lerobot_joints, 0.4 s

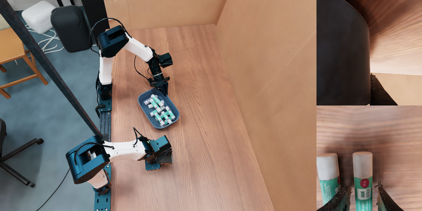R joints 23 89 42 -34 4 22, 248 -156 20, 16 0 -99, 0 -100 0, 27. L joints 14 105 55 -31 49 -111, 342 208 58, 28 -70 -66, 87 47 -13, 4. Camera 242 -423 1034, 5 50 -87, 99 -10 -1
{"right_j1.pos": 22.9, "right_j2.pos": 89.5, "right_j3.pos": 41.9, "right_j4.pos": -33.5, "right_j5.pos": 3.7, "right_j6.pos": 22.1, "right_grip.pos": 30, "left_j1.pos": 14.0, "left_j2.pos": 105.4, "left_j3.pos": 54.6, "left_j4.pos": -31.3, "left_j5.pos": 48.5, "left_j6.pos": -110.8, "left_grip.pos": 5}

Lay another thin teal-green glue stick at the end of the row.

{"right_j1.pos": 22.9, "right_j2.pos": 84.1, "right_j3.pos": 48.4, "right_j4.pos": -42.9, "right_j5.pos": 3.5, "right_j6.pos": 22.1, "right_grip.pos": 30, "left_j1.pos": 13.7, "left_j2.pos": 105.8, "left_j3.pos": 54.5, "left_j4.pos": -31.2, "left_j5.pos": 47.8, "left_j6.pos": -110.6, "left_grip.pos": 0}
